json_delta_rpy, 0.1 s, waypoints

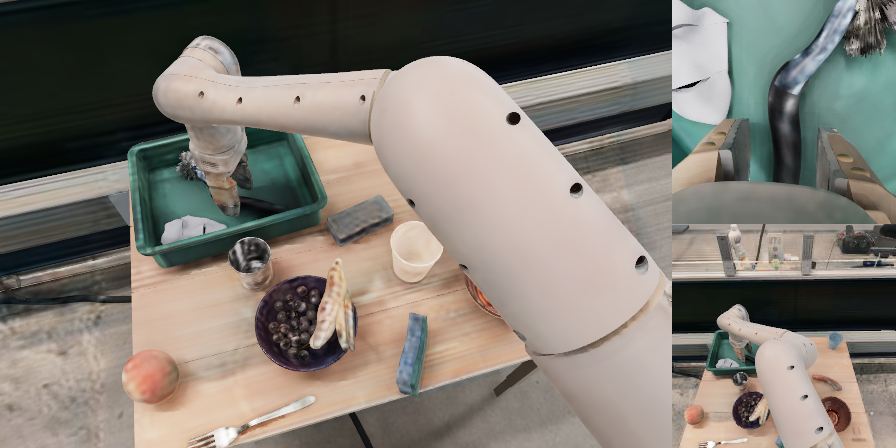R 753 179 33, 0 1 -100, 85 -52 0, 56. Camera 188 164 736, 53 -18 -83, -32 -95 0

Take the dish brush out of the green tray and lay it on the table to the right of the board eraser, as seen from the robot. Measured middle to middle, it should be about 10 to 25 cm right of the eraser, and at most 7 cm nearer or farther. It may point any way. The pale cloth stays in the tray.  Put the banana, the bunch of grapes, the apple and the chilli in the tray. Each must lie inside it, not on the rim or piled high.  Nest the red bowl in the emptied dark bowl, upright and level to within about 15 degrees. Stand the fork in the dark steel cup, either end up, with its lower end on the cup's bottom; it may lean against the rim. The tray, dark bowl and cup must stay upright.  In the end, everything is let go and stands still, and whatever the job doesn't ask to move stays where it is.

{"arm": {"position": {"x": -0.3, "y": 1.7, "z": -11.9}, "rotation": {"roll": -0.3, "pitch": 0.1, "yaw": -0.7}}}
